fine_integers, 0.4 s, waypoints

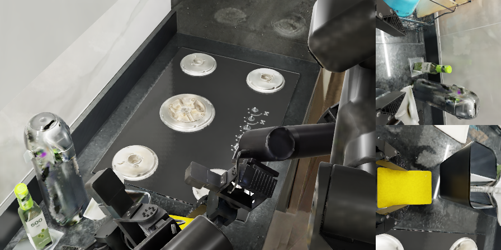R 325 7 29, 53 14 -84, 25 -97 -1, 69. L 479 212 238, 80 -16 -58, -19 -98 0, 103. Camera 101 632 1019, 25 -68 -69, -94 -34 0
32526,702,2854,-29174,-3667,-8638,6882,47944,21236,23821,27056,-2640,13900,10300

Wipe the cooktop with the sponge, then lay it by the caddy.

32725,1056,1851,-29198,-3723,-8664,5778,47944,21236,23821,27056,-2640,13900,10300
